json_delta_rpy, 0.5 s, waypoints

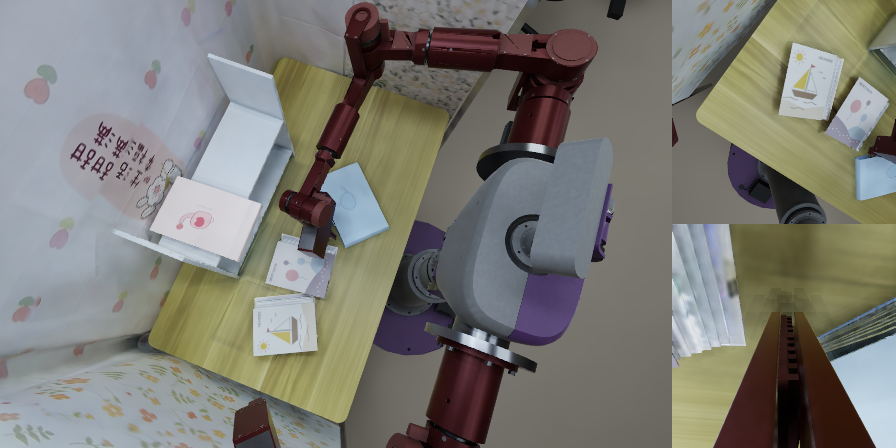R 328 8 29, -31 -4 -95, 16 -99 -1, 0. L 276 417 423, 27 -2 -96, 62 -76 19, 92. Camera 243 190 1043, 8 -21 -97, -93 -36 0

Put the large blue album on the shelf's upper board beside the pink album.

{"right": {"position": {"x": -0.6, "y": 0.1, "z": -7.0}, "rotation": {"roll": 0.0, "pitch": 0.0, "yaw": 0.3}}, "left": {"position": {"x": -2.0, "y": -0.8, "z": -1.0}}}
